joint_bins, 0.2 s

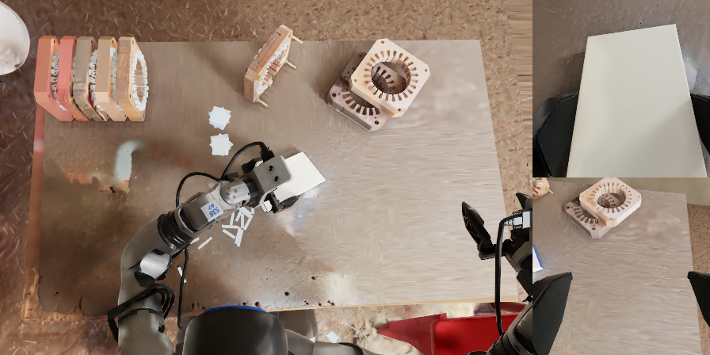R joints 38 -94 -95 12 45 74 64, 232 -366 244, 79 13 -60, 16 -99 -1, 82. L joints -64 24 -39 -3 -48 63 -6, 315 -83 17, 32 -72 -62, -90 -43 2, 76. Camera 146 -3 860, 20 -5 -98, -1 -100 5

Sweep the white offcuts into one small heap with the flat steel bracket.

128 128 128 128 128 128 128 255 146 138 144 104 119 139 145 191
